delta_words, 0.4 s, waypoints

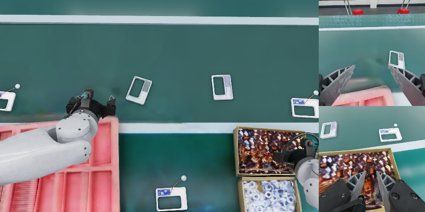R 401 903 174, 8 86 50, 99 0 -17, 24. L -195 867 334, 2 69 72, 100 1 -4, 82. Camera 966, 0 94 34, 100 0 0

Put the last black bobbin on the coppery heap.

R up 5 tipaway 0 open 2 L right 1 cw 1 open 1
